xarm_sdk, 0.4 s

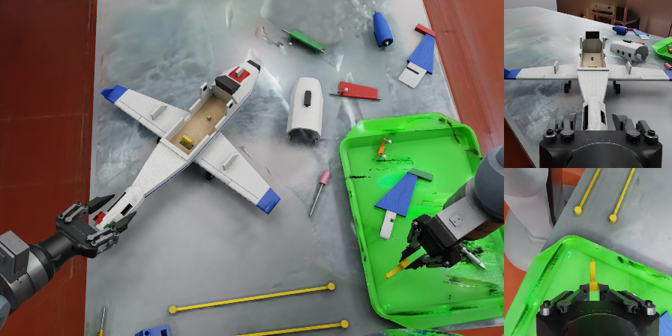R 178 -287 59, -6 26 -96, 99 15 -2, 12. L 470 156 85, 44 -75 -50, -86 -51 0, 54. Camera 113 41 900, 38 -16 -91, -38 -92 0
right.set_servo_cartesian([178.3, -287.0, 59.3, -178.7, -15.3, 98.5])
right.set_gripper_position(97)
left.set_servo_cartesian([470.1, 155.9, 85.0, -180.0, -60.2, -59.4])
left.set_gripper_position(444)

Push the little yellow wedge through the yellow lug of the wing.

right.set_servo_cartesian([269.3, -248.9, 109.8, -180.2, -14.7, 103.4])
right.set_gripper_position(0)
left.set_servo_cartesian([470.1, 155.9, 85.0, -180.1, -60.2, -59.3])
left.set_gripper_position(451)
